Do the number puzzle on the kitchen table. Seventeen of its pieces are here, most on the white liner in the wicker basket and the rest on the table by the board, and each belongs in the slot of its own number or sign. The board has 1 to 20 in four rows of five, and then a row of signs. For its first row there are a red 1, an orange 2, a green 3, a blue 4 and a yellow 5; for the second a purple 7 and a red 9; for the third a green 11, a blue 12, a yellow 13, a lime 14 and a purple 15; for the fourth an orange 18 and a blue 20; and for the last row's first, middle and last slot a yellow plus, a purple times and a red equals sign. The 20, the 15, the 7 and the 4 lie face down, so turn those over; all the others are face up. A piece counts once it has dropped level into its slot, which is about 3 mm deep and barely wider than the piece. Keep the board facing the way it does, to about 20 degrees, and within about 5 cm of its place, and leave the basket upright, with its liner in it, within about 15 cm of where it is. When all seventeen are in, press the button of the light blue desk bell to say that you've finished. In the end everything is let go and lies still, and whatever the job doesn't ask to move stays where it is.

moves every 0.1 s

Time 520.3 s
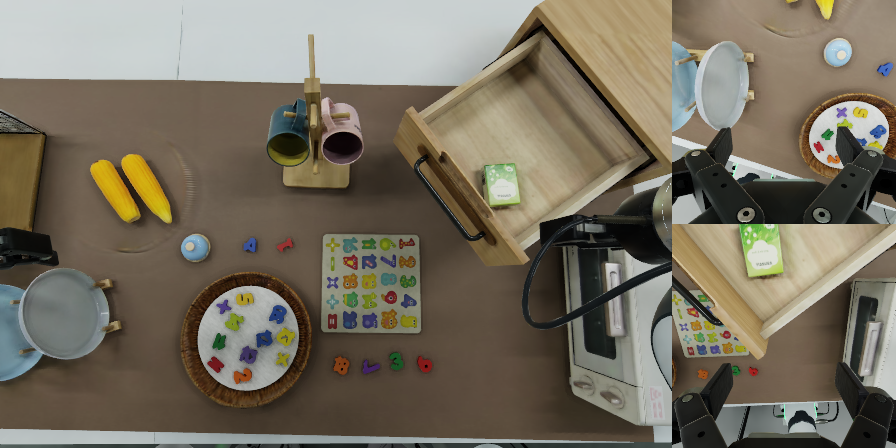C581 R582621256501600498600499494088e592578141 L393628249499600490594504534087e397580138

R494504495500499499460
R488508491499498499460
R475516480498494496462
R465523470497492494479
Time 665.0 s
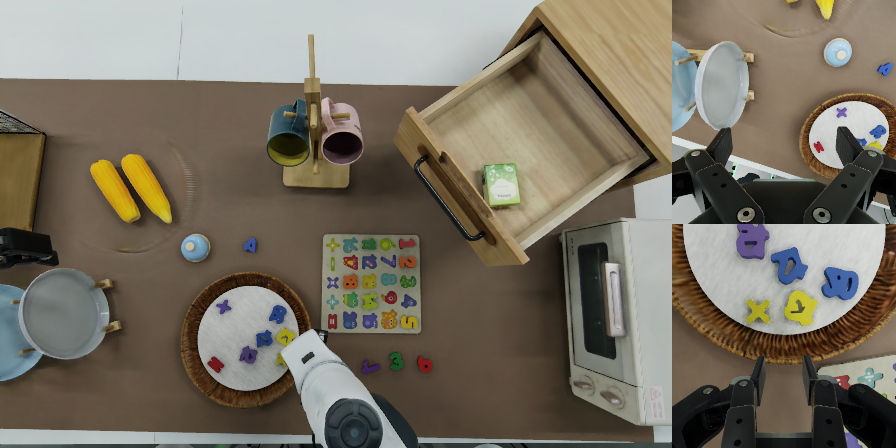C581 R484697205476597505520500598036e578578133 L393628249499600490594504534087e397580138

R481501495
R486501497
R491501499
R495501500
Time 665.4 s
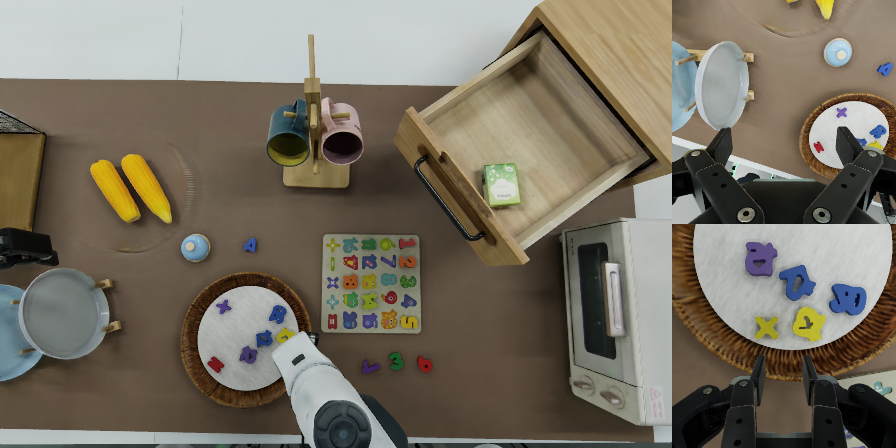C581 R480697204474597504521501598036e577579135 L393628249499600490594504534087e397580138

R497501500
hold
hold
hold
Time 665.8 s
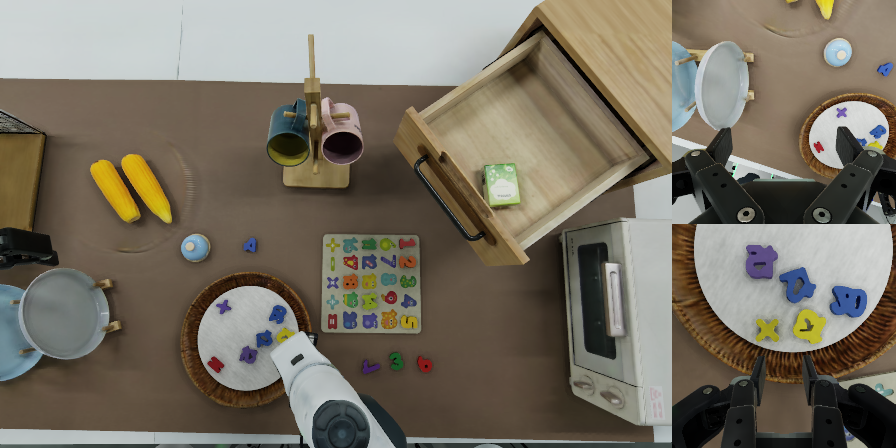C581 R480698204474596504521501598036e576579135 L393628249499600490594504534087e397580138

hold
R501501501
R502501502
R503501502
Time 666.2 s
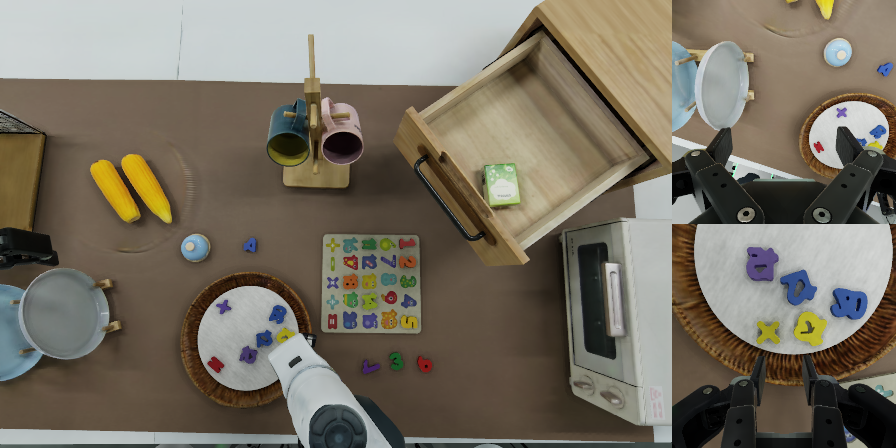C581 R479698204474597505521500598036e576579135 L393628249499600490594504534087e397580138

R503500502
R503500501
hold
hold
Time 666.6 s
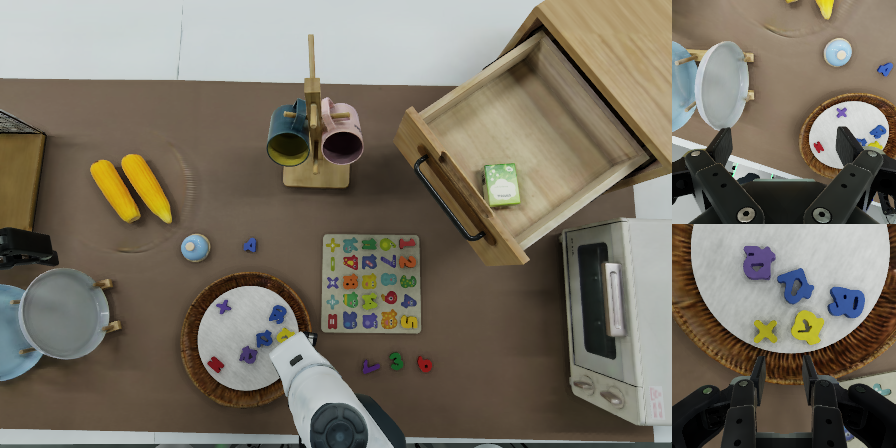C581 R480698204474597505522500598036e576579136 L393628249499600490594504534087e397580138

hold
R494503496
R487505493
R480509491
R474512490
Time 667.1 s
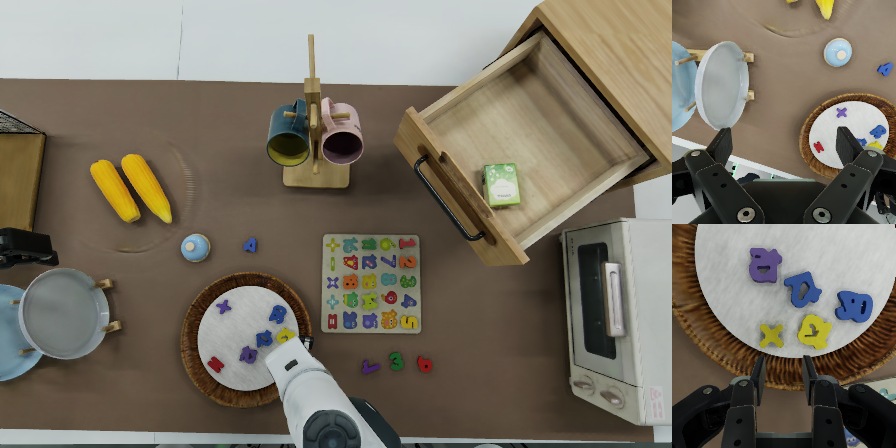C581 R477699202475597506521499598036e575579137 L393628249499600490594504534087e397580138

R475512492
R478512495
R484511498
R488509500
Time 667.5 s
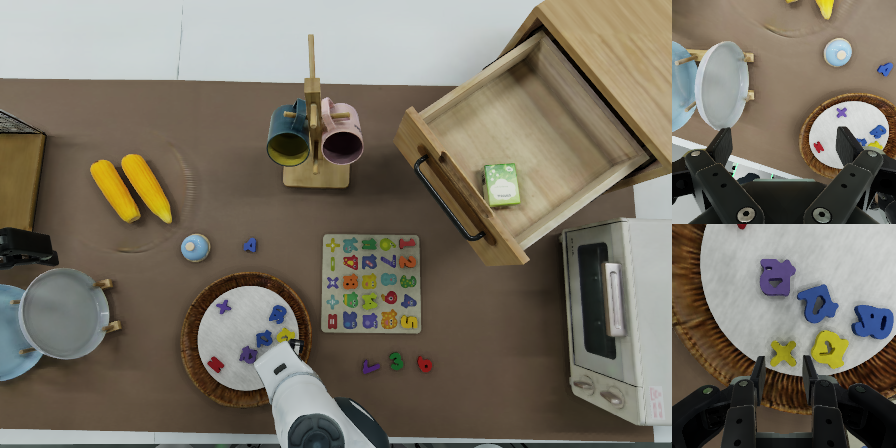C581 R473703200475597506521499598036e573580140 L393628249499600490594504534087e397580138

R491507501
R493506501
R494506500
R494506500
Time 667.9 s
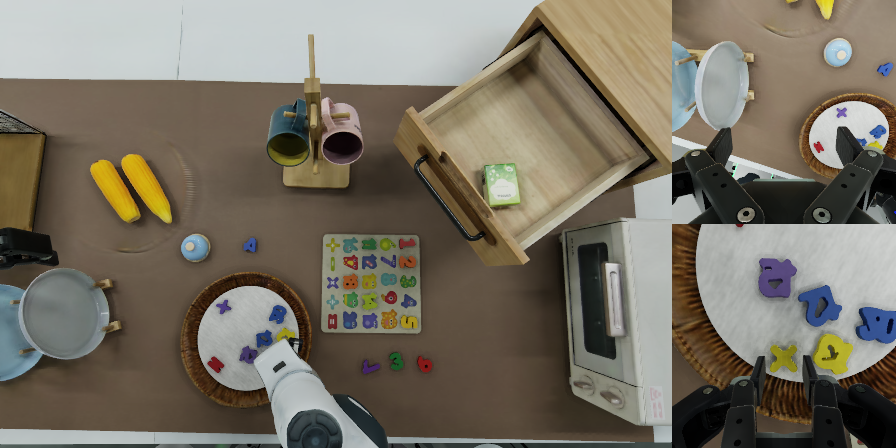C581 R472705201475597506521500598036e572581142 L393628249499600490594504534087e397580138

R494506500
R495507500
R495506500
R496505501
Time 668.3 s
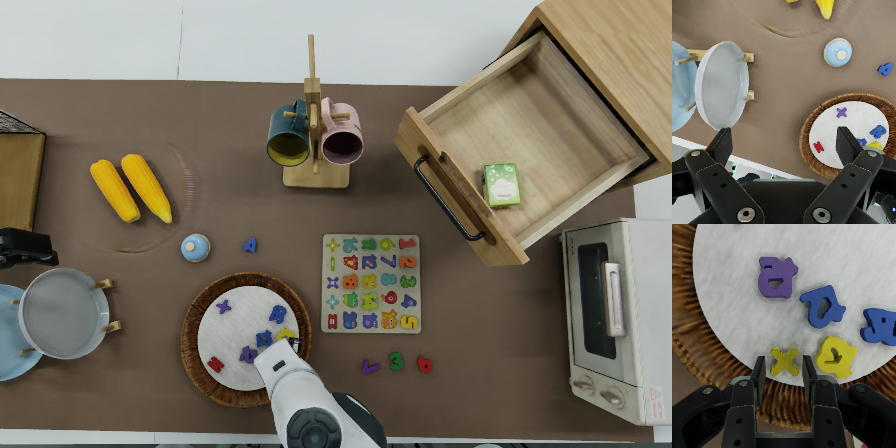C581 R472706200475597506521500598036e571582143 L393628249499600490594504534087e397580138

R496504501
R496502501
R497501501
R497501501
R497500501
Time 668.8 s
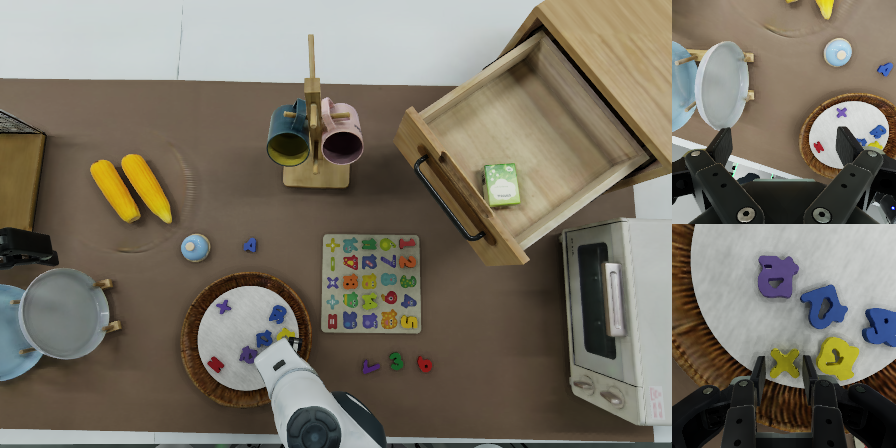C581 R472707200475597506521500598036e571582144 L393628249499600490594504534087e397580138

R497500501
R497500501
R498500501
hold
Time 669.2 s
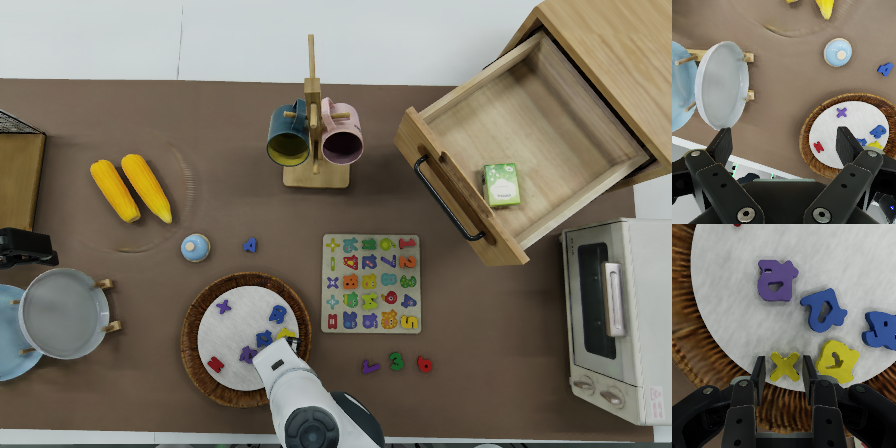C581 R471707201474597506521500598036e571582144 L393628249499600490594504534087e397580138

hold
hold
hold
hold
R501500499500500500464
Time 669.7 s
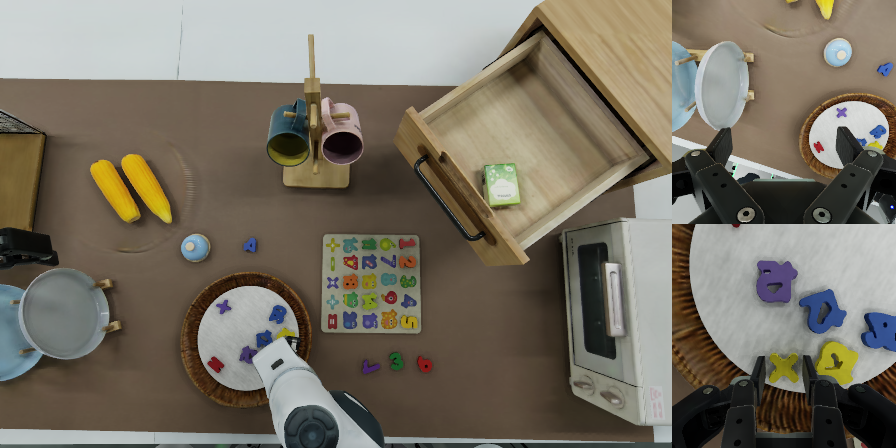C581 R471707201474597506521500598035e570582144 L393628249499600490594504534087e397580138

R500500499500500500464
R501500499500500500467
R501500499500500500476
R501500499500500500476
R501500499500500500476
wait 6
R501492499
R501485499
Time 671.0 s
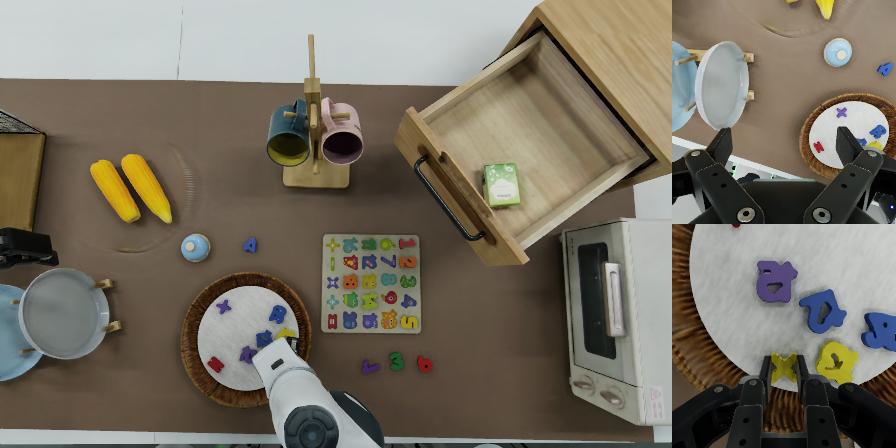C581 R471707201474596506521500598025e571582144 L393628249499600490594504534087e397580138

R504472510501496500490
R508461521502491500490
R516463544503482501490
R523470562504475502490
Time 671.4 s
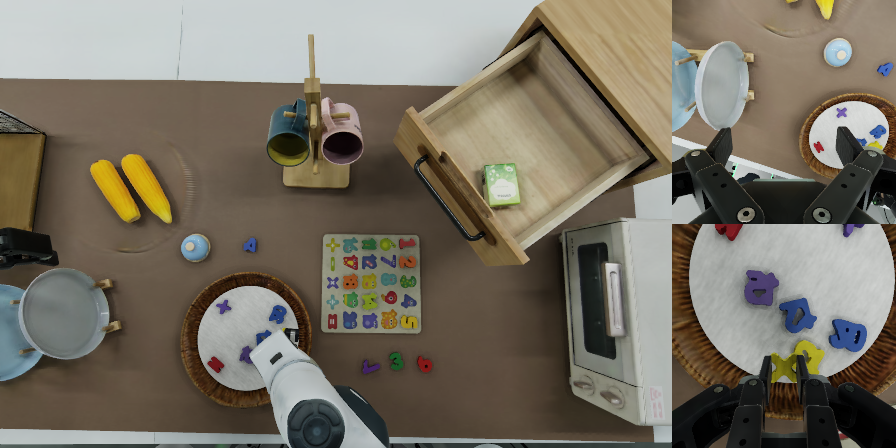C581 R473699209473596507511496599025e573581143 L393628249499600490594504534087e397580138

R526482575506468503490
R526492580506463503490
R523498578507460504490
R519502576507459505490
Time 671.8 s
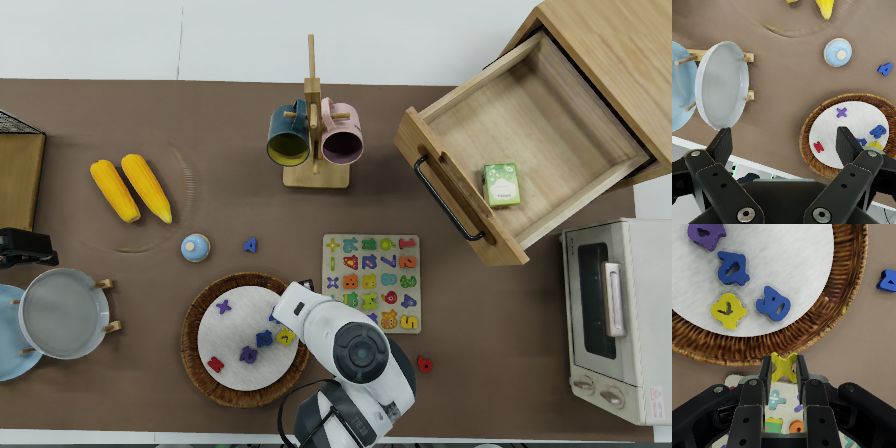C581 R484695232470595507476486596025e576582149 L393628249499600490594504534087e397580138

R519504569506462505490
R521504563505465505490
R523504553504471506490
R525503545504475506490
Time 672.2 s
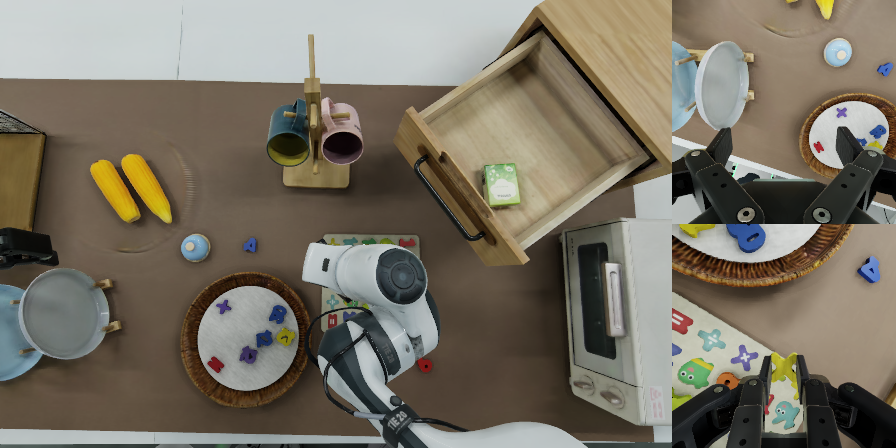C581 R495697251467594504447478582025e579586160 L393628249499600490594504534087e397580138

R524504535503480506490
R523504528502483505490
R517508520500487505490
R512511516499490504490
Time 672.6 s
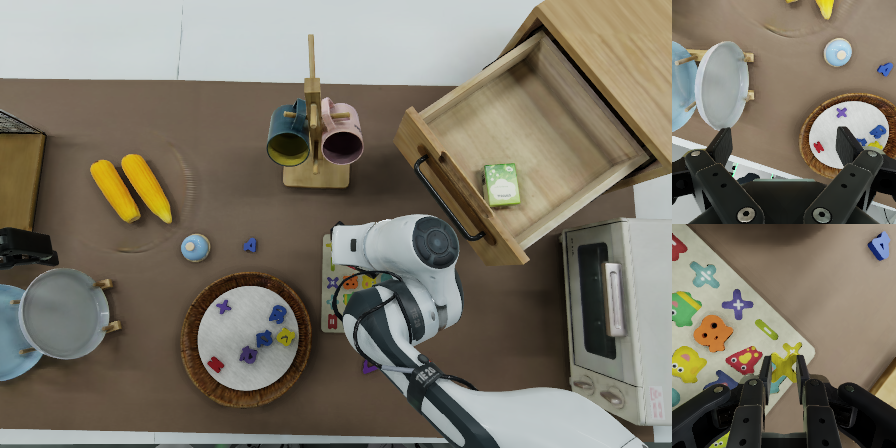C581 R504699259465594503436474572025e582588165 L393628249499600490594504534087e397580138

R503513509499494504490
R497514505498496504490
R494511503498497504490
R494508504499498504490
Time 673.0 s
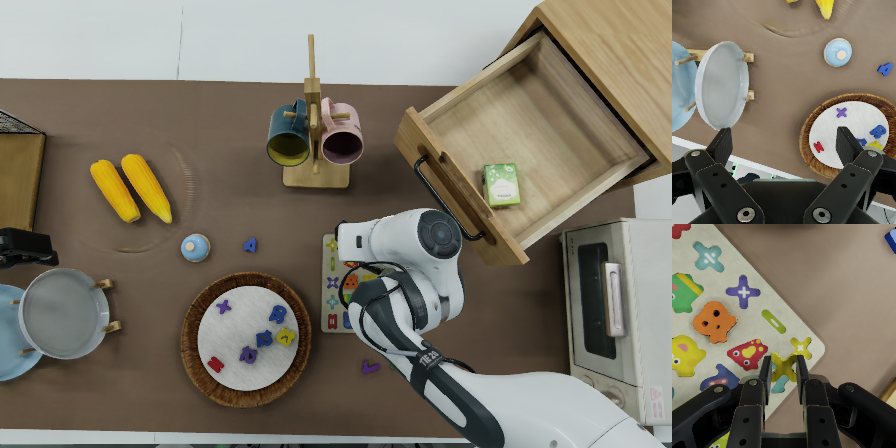C581 R506704260465594501433474570025e583590168 L393628249499600490594504534087e397580138

R494505505500498504490
R494503505500499504490
R494501505500499503490
R495500505500499503490
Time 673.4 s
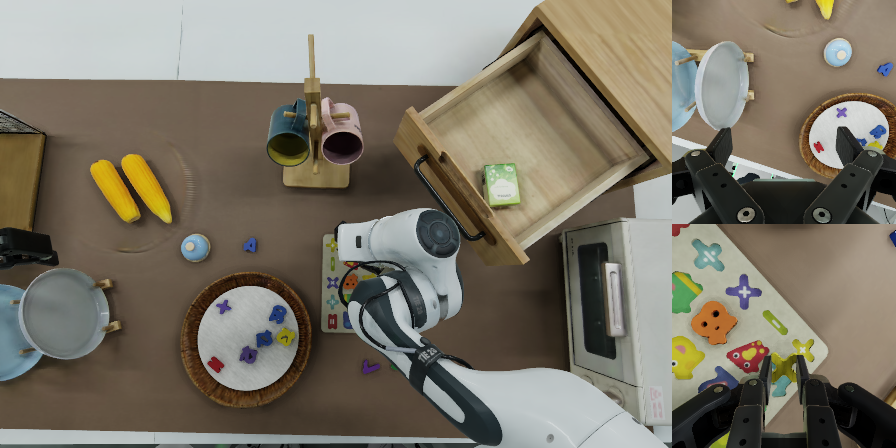C581 R506705260465594500433475570025e583591169 L393628249499600490594504534087e397580138

R495499506500499503490
R495499506500499503490
R495499505500499503490
R495500504500499503490
R496500503
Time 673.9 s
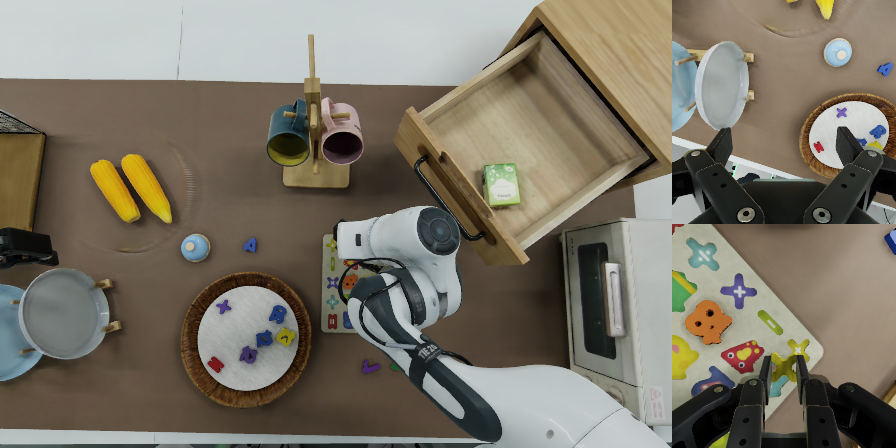C581 R505705261463593500433473569025e583591170 L393628249499600490594504534087e397580138

R498500502
hold
hold
hold
